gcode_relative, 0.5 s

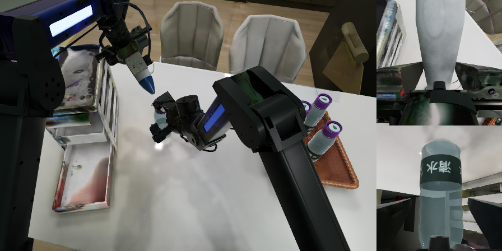R 475 69 79, 59 58 -56, -70 71 -1, 77. L 583 165 249, 43 -7 -90, 47 -83 29, 54. Camera -2 -8 693, 60 -1 -80, 2 -100 3

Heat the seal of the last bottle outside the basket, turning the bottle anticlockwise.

T1 G91 G1 X-6.0 Y7.7 Z1.1 A-0.5 B-1.0 C-27.1 S40.7
T2 G91 G1 X0.0 Y0.0 Z0.0 A0.0 B0.0 C0.0 S13.8
